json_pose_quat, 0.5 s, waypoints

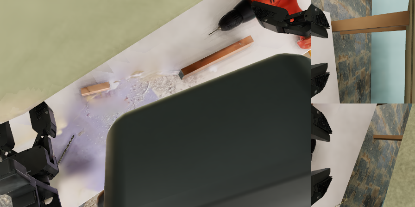R 281 -328 205, 82 22 -52, 35 -92 16, 53. L 360 213 176, 94 -16 -31, -17 -99 1, 49. Camera 121 39 824, 14 -9 -99, -55 -84 0
{"right": {"position": [0.281, -0.328, 0.205], "rotation": [0.020, -0.851, -0.193, -0.489], "gripper": 0.053}, "left": {"position": [0.360, 0.213, 0.176], "rotation": [0.052, 0.805, -0.066, 0.587], "gripper": 0.049}}

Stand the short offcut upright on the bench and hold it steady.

{"right": {"position": [0.277, -0.242, 0.175], "rotation": [-0.095, -0.667, -0.545, -0.499], "gripper": 0.048}, "left": {"position": [0.274, 0.173, 0.126], "rotation": [0.054, 0.852, -0.086, 0.513], "gripper": 0.012}}
